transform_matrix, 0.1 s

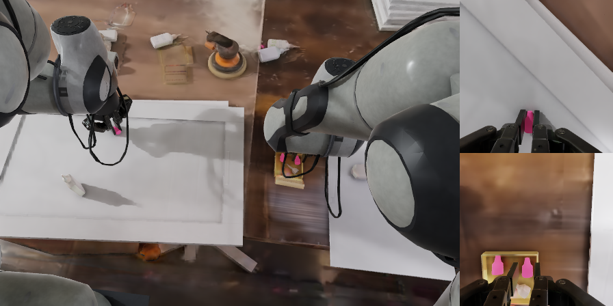R 459 -161 28, 0 0 -100, 1 -100 0, 23. L 475 334 40, 0 0 -100, 75 -66 0, 13. Camera 2 11 865, 47 1 -88, 11 -99 4
right matrix: 1.000 0.007 0.000 0.459 0.007 -1.000 0.002 -0.161 0.000 -0.002 -1.000 0.028; gripper: 0.023
left matrix: 0.657 0.754 0.000 0.475 0.754 -0.657 0.001 0.334 0.001 0.000 -1.000 0.040; gripper: 0.013

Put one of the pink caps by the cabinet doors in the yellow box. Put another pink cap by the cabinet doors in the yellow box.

right matrix: 1.000 0.003 0.000 0.458 0.003 -1.000 0.002 -0.162 0.000 -0.002 -1.000 0.044
left matrix: 0.659 0.752 -0.001 0.473 0.752 -0.659 0.001 0.332 0.000 -0.001 -1.000 0.057; gripper: 0.000
